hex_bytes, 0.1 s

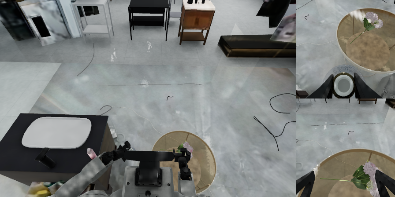R 249 1174 496, 1 35 94, 100 2 -2, 89. L -125 1132 477, 64 58 50, 62 -1 -78, 30. Camera 1464, 0 75 66, 100 0 0

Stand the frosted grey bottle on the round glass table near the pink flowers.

8008008008008008000247608A88ED7F47F1805FFF
